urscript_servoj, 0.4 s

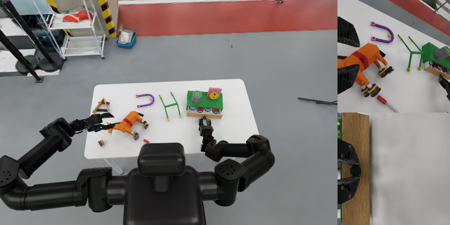R joints -58 -57 114 -100 97 31 51, 511 -288 39, 86 -10 -50, 11 99 0, 20. L joints -35 99 -52 -121 38 1 -30, 423 294 230, 45 -57 -69, -89 -26 -37, 33. Camera -96 -15 1280, 47 -2 -88, -3 -100 0
servoj([-1.0154, -0.9972, 1.9882, -1.7450, 1.6904, 0.5444, 0.8825]) # right
rq_move(201) # right
servoj([-0.6037, 1.7318, -0.9123, -2.1041, 0.6700, 0.0224, -0.5196]) # left
rq_move(165) # left

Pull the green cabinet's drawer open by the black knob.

servoj([-0.9576, -1.0451, 1.9975, -1.8344, 1.7879, 0.5822, 0.9564]) # right
rq_move(255) # right
rq_move(164) # left
